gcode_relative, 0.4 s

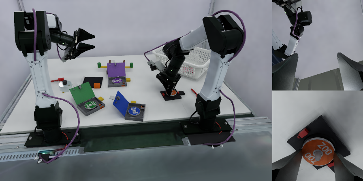R 251 -218 32, 15 26 -95, 83 -56 -2, 55. L 374 161 255, 16 -89 -43, 93 0 36, 72. Camera -575 52 607, 82 -9 -56, -11 -99 0

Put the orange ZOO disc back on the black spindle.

T1 G91 G1 X-0.5 Y-0.1 Z0.2 A-0.1 B-0.2 C0.0 S69.1
T2 G91 G1 X0.0 Y0.0 Z0.0 A0.0 B0.0 C0.0 S72.9
